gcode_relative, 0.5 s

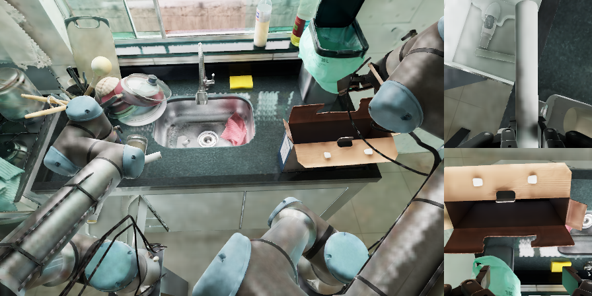R 369 -351 419, 48 1 -88, 0 100 1, 88. L 331 353 126, 0 0 -100, 95 32 0, 26. Camera -101 5 917, 53 0 -85, -3 -100 -2

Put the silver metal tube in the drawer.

T1 G91 G1 X0.0 Y0.0 Z0.0 A0.0 B0.0 C0.0 S87.6
T2 G91 G1 X-86.6 Y96.9 Z-37.6 A-0.4 B0.1 C7.0 S0.3
